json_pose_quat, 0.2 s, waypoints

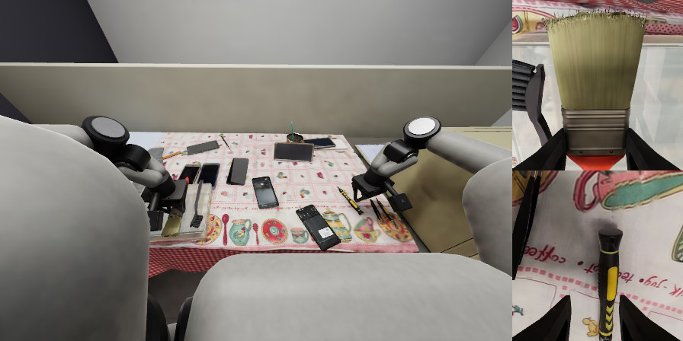R 396 -301 48, -1 -1 -100, -30 95 -1, 31. L 322 292 94, -1 -1 -100, -8 100 -1, 38. Base. Camera 63 61 508, 71 0 -70, 0 -100 0
{"right": {"position": [0.396, -0.301, 0.048], "rotation": [0.005, 0.153, -0.988, 0.006], "gripper": 0.031}, "left": {"position": [0.322, 0.292, 0.094], "rotation": [0.005, 0.042, -0.999, 0.003], "gripper": 0.038}, "base": [0.000, 0.000, 0.000]}

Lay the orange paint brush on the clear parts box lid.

{"right": {"position": [0.405, -0.296, 0.052], "rotation": [0.001, 0.152, -0.988, 0.006], "gripper": 0.032}, "left": {"position": [0.323, 0.292, 0.094], "gripper": 0.000}}
